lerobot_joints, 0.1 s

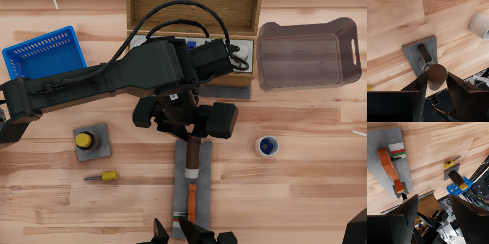R joints 26 136 123 -70 44 -58, -104 28 127, 60 37 -71, -2 89 45, 44. L joints 18 131 114 -66 34 -59, 50 -15 99, -51 -26 -82, -16 -91 38, 26. Camera 2 1 858, 11 0 -99, 0 -100 0
{"right_j1.pos": 26.2, "right_j2.pos": 135.7, "right_j3.pos": 123.3, "right_j4.pos": -70.4, "right_j5.pos": 44.5, "right_j6.pos": -58.4, "right_grip.pos": 55, "left_j1.pos": 17.9, "left_j2.pos": 131.3, "left_j3.pos": 114.2, "left_j4.pos": -66.3, "left_j5.pos": 34.5, "left_j6.pos": -58.6, "left_grip.pos": 32}

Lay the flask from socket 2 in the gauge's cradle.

{"right_j1.pos": 26.2, "right_j2.pos": 135.7, "right_j3.pos": 123.3, "right_j4.pos": -70.4, "right_j5.pos": 44.5, "right_j6.pos": -58.4, "right_grip.pos": 55, "left_j1.pos": 17.6, "left_j2.pos": 131.7, "left_j3.pos": 114.1, "left_j4.pos": -66.0, "left_j5.pos": 35.5, "left_j6.pos": -60.8, "left_grip.pos": 0}
